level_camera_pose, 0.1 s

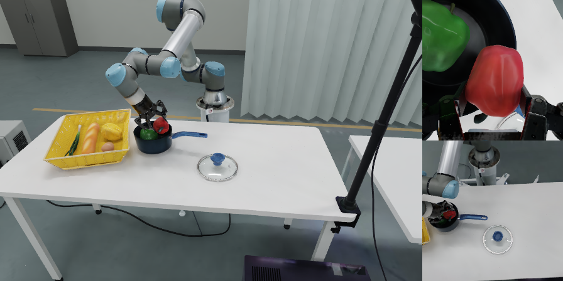R -224 601 1016, 41 88 24, 76 -47 45, 62. Camera 720, 0 56 83, 100 0 0
R444650504541588524576453545062

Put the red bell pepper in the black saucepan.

R444661504542588523576452543021
